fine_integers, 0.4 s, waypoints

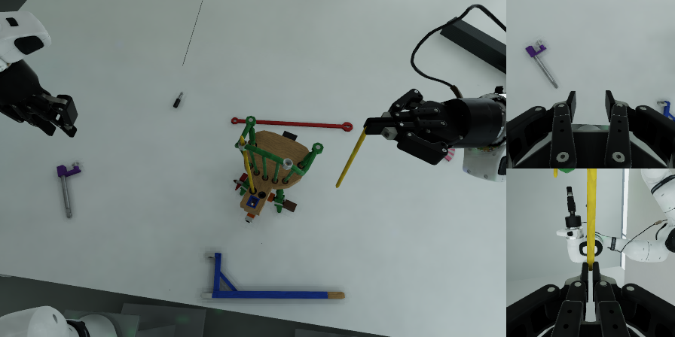R 406 -142 419, -18 98 0, -98 -18 8, 7. L 391 417 312, 0 0 -100, 5 -100 0, 40. Camera 140 8 756, 45 5 -89, 14 -99 1
40550,-14175,41906,-13110,11859,13923,654,39133,41708,31209,31384,735,-43,3997

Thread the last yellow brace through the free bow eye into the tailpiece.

41747,-10433,49404,-10881,9472,15213,0,39186,41744,31151,31298,642,23,3973
